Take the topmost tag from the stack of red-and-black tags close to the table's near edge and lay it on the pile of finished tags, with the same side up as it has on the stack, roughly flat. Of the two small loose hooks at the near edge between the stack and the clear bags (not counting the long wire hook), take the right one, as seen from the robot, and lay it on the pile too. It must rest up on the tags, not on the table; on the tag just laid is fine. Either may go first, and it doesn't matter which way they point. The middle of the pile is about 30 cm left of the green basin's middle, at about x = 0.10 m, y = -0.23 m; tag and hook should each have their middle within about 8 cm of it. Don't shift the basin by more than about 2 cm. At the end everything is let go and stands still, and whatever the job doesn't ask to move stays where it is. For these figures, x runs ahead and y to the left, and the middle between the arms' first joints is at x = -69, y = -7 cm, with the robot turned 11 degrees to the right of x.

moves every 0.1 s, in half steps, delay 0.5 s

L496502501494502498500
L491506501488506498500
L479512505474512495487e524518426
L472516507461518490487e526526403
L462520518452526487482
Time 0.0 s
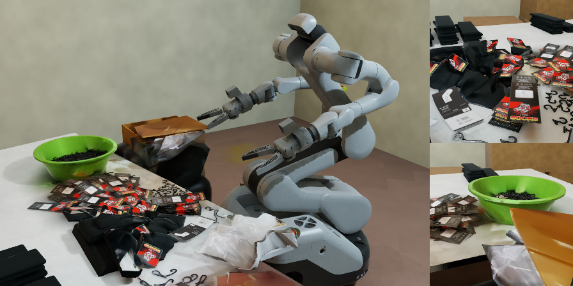C520 R488668778412535468466500594119e647618816 L532669660412537470467497594119e679617728

L456522516445526487488
L453522513443528486481
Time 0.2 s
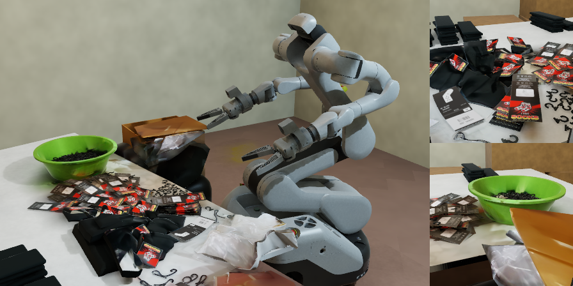C520 R488668778412535468466500594119e647618816 L532670660412536470468500595119e680618725

L453522513443528486487
L453524513443528486482
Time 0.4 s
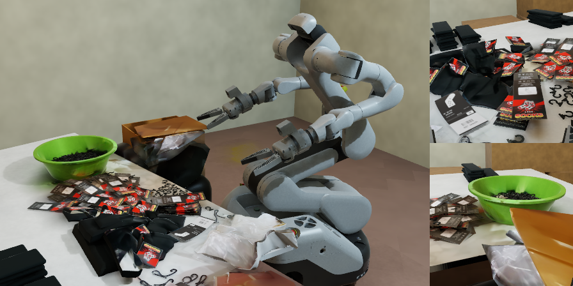C520 R488668778412535468466500594119e647618816 L530672660412536470474515595105e681620718

L456526512445526487488
L456526510443526486481
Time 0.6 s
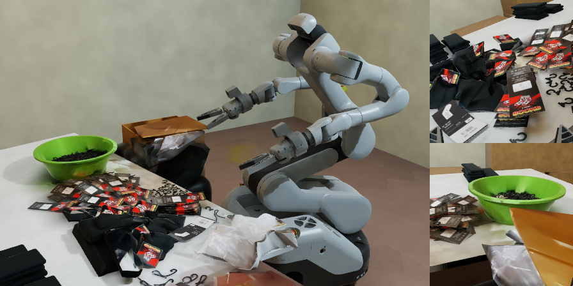C520 R488668778412535468466500594119e647618816 L526675661411535471484535592092e681624709

L454526509443526486487
L454526509443526486482
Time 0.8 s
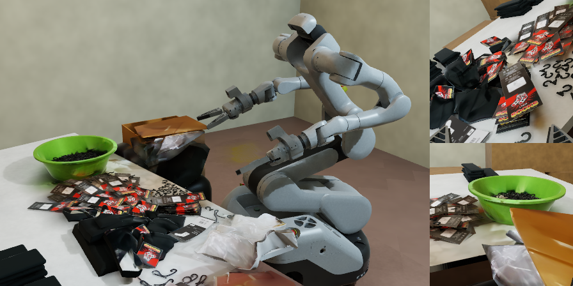C520 R488668778412535468466500594119e647618816 L521678662410534473495554584078e680628702

L456526510444526484488
L461522508450524486485
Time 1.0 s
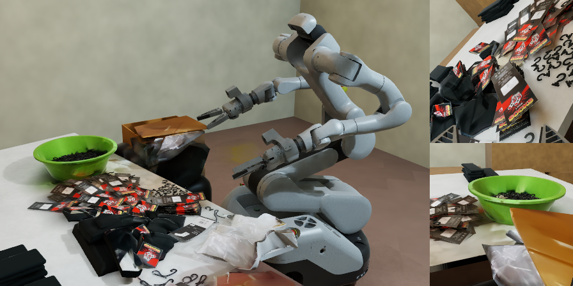C520 R488668778412535468466500594119e647618816 L517680663409533474506570571065e677632695

L464518504457520489491
L475514504470514494493
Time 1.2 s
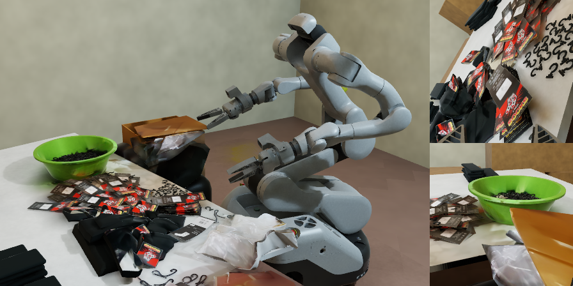C520 R488668778412535468466500594119e647618816 L513683664409533476516583554051e674636688

L483508500480510495500
L491504501491504497500
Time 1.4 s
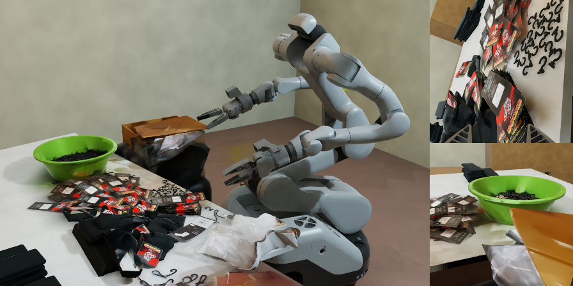C520 R488668778412535468466500594119e647618816 L509686665408533478525591534038e670639681

L497500503
hold
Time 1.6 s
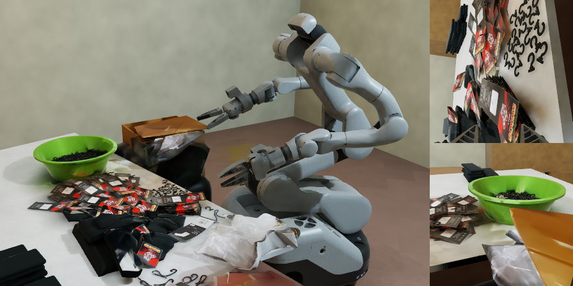C520 R488668778412535468466500594119e647618816 L505688666408534479531594517029e667640677

hold
hold
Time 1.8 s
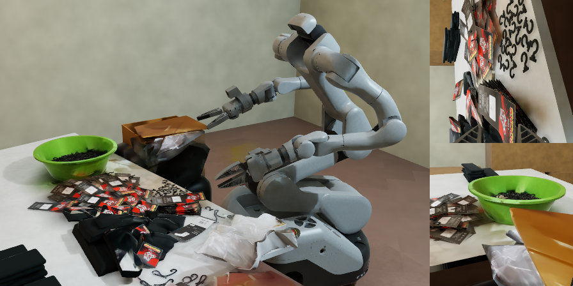C520 R488668778412535468466500594119e647618816 L504689665408534480533594509026e665641674

L493506495498500506500
L487514495499500510500
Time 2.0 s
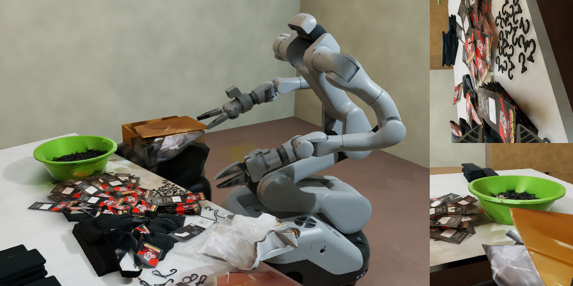C520 R488668778412535468466500594119e647618816 L503689666408534480533594508026e664642673

L474530495496500518500
L465540492496500524500
L460538488496500522500
L458530487498500518500
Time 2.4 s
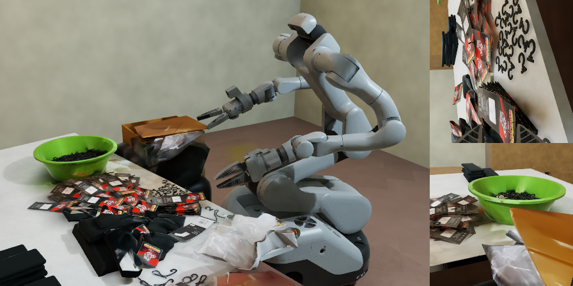C520 R488668778412535468466500594119e647618816 L503689665408532480532595507026e664642674

L455516488499500510500
L455506490
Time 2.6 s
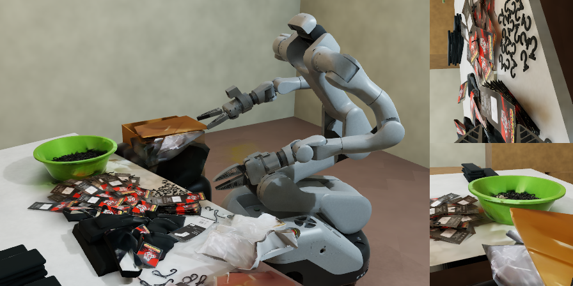C520 R488668778412535468466500594119e647618816 L501692665406526479526596506026e662644674

L464498494
L475500498
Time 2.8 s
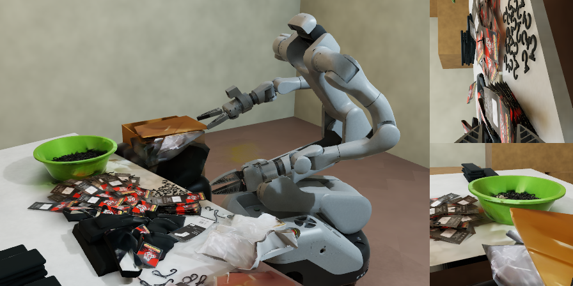C520 R488668778412535468466500594119e647618816 L497696664404518479518598504026e657648675

L485502501
L491502501
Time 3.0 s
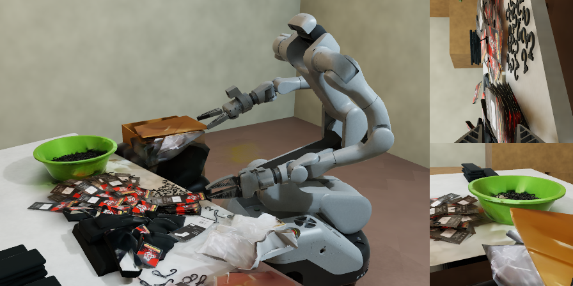C520 R488668778412535468466500594119e647618816 L493698662403514478514599503026e653651675

L495502502502502501473
L499502504502502501473
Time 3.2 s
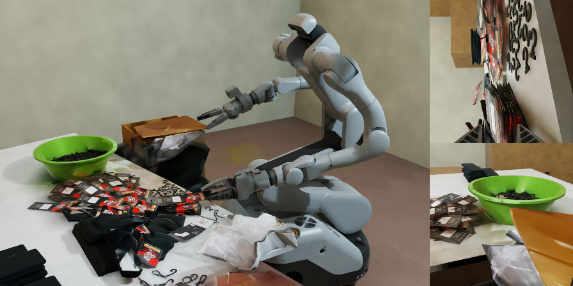C520 R488668778412535468466500594119e647618816 L489698661403514478514599503026e650652674

L499500502502500501493
hold
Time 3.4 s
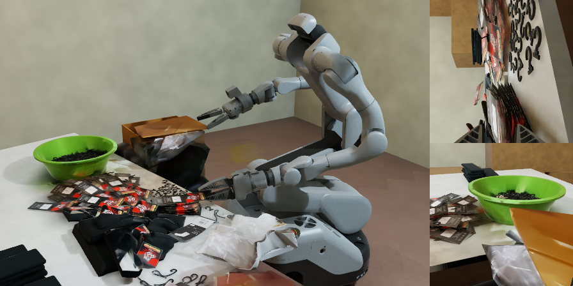C520 R488668778412535468466500594119e647618816 L488698661403514478513599503026e649653674

hold
hold
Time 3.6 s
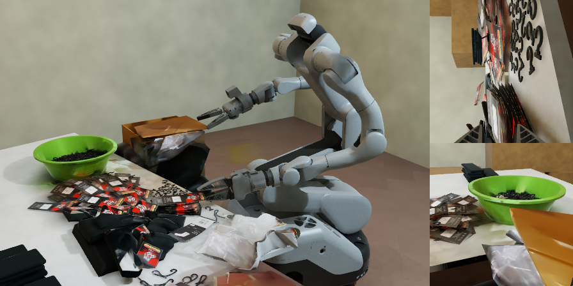C520 R488668778412535468466500594119e647618816 L487698661403514479513599503007e648653674

L500494500
L500486500
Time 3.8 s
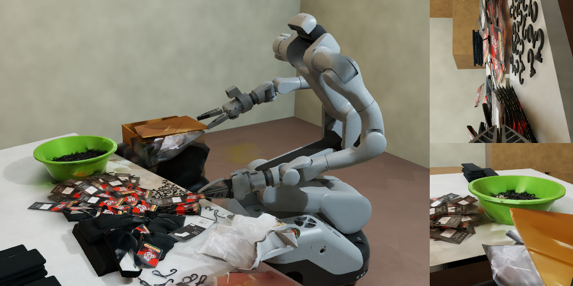C520 R488668778412535468466500594119e647618816 L487698662403513479513599503001e648653674

L499464504
L495444507
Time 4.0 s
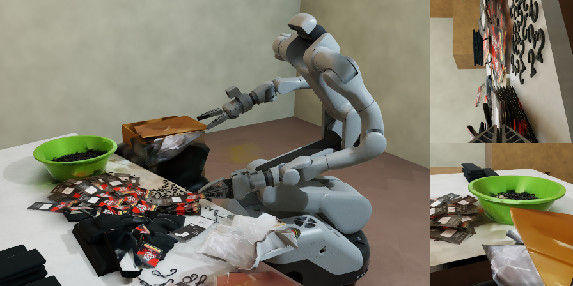C520 R488668778412535468466500594119e647618816 L487698662403513479513599503001e648653674

L495448509
L497460508
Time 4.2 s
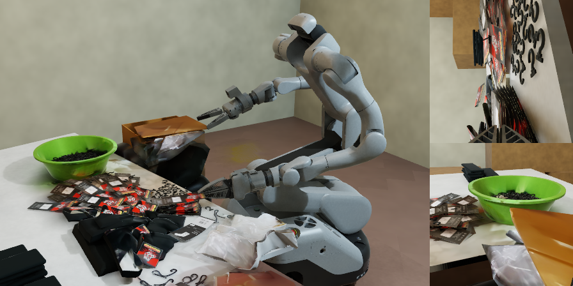C520 R488668778412535468466500594119e647618816 L487698662403514479513599504000e648653674

L499478504
L499490502
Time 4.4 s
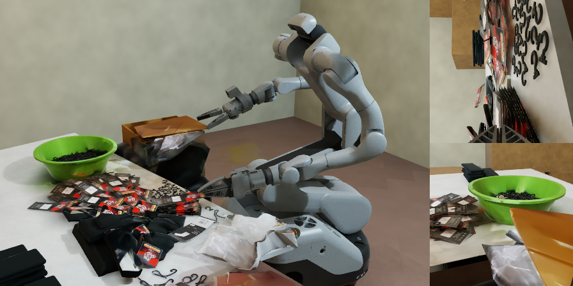C520 R488668778412535468466500594119e647618816 L487695662403514479514599505001e649653674

L502496501
L502496501
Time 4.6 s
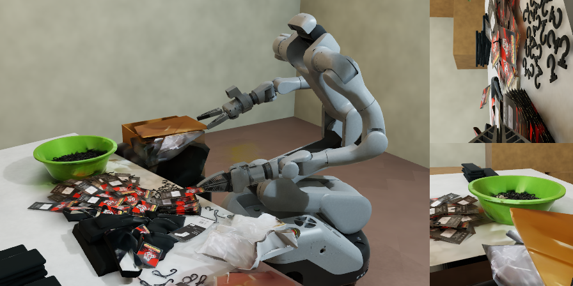C520 R488668778412535468466500594119e647618816 L486690663403514479513599505001e650653674

L500496500
L500496500
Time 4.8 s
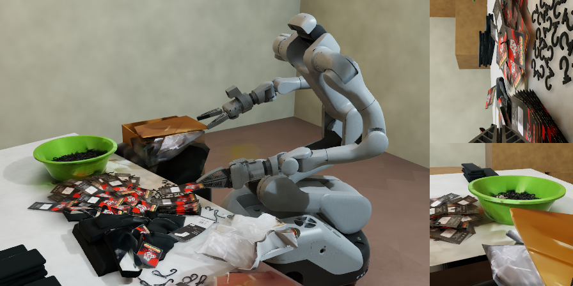C520 R488668778412535468466500594119e647618816 L486688664403514479513599505001e650652674

hold
hold
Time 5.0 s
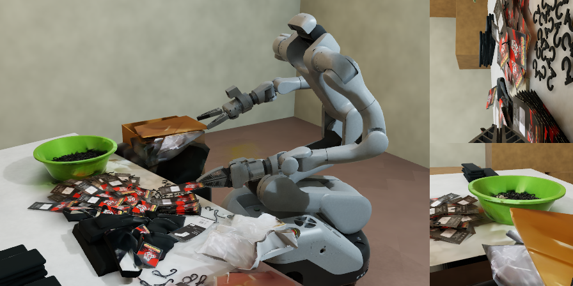C520 R488668778412535468466500594119e647618816 L486688664403514479513599505001e650652674

hold
hold
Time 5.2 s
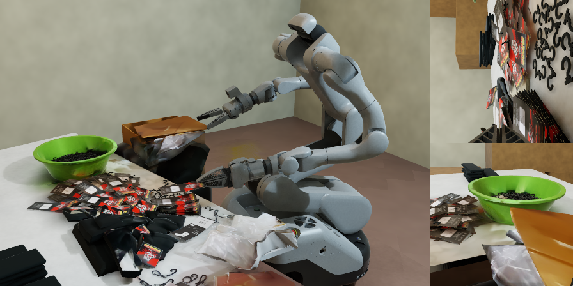C520 R488668778412535468466500594119e647618816 L486688664403514479513599504001e650652674

L490500505
L478498509
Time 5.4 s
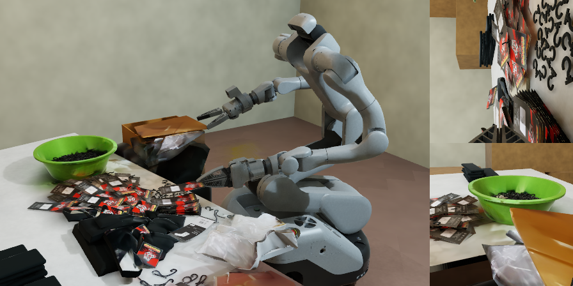C520 R488668778412535468466500594119e647618816 L486687664403514479513599504001e650652674

L453498513500502500499
L434498519500504500499
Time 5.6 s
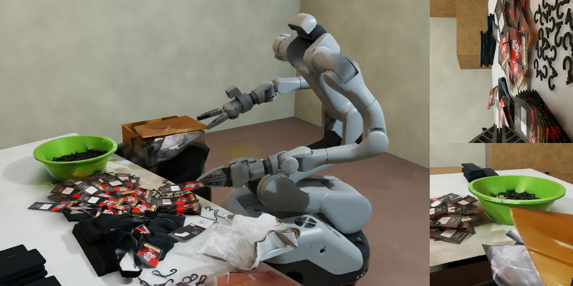C520 R488668778412535468466500594119e647618816 L486687664403514479513599504001e650652674

L410494526499506502499
L395490533499506502499
L386488534499506502499
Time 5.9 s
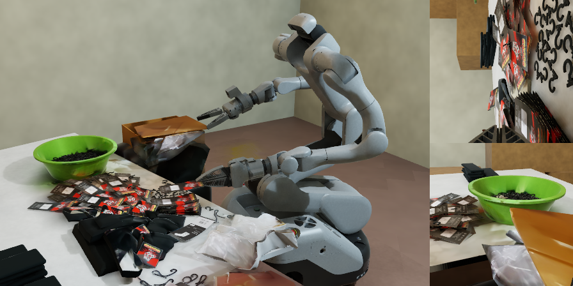C520 R488668778412535468466500594119e647618816 L484687665403514479513599504001e648653675

L386486534
L386486534499506502499
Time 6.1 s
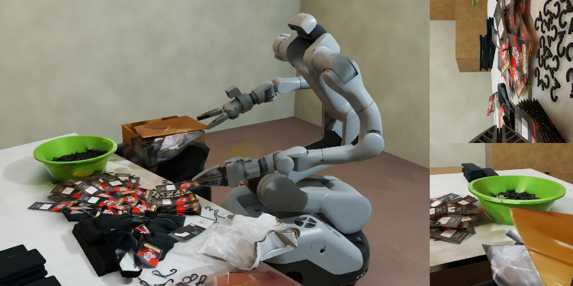C520 R488668778412535468466500594119e647618816 L478688667403514480514599503001e643656675

L384486533499506502499
L386488534499506502499
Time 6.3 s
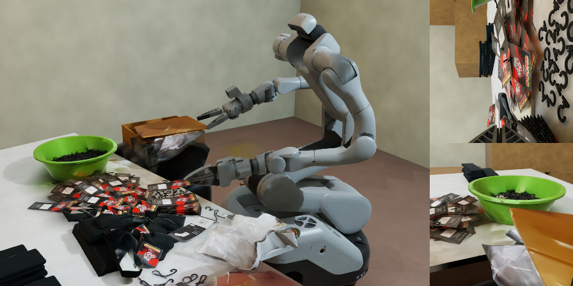C520 R488668778412535468466500594119e647618816 L469688671403514483514599503001e635659675

L389488537501506503499
L402490531
